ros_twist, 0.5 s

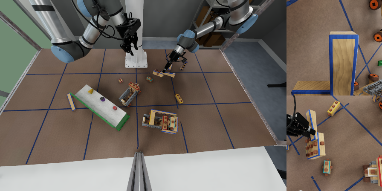R 336 -10 395, 7 35 -93, 81 -57 -15, 54. L 344 249 196, 43 -46 -77, 65 -43 62, 31. Camera 857 1 809, -41 7 -91, 6 100 5

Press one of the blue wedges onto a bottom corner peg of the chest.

right_twist: {linear: {x: -0.001, y: 0.000, z: -0.001}, angular: {x: 0.00, y: 0.00, z: 0.00}}
right_gripper: {position: 0.054}
left_twist: {linear: {x: 0.001, y: 0.047, z: -0.034}, angular: {x: 0.07, y: 0.26, z: 0.10}}
left_gripper: {position: 0.000}
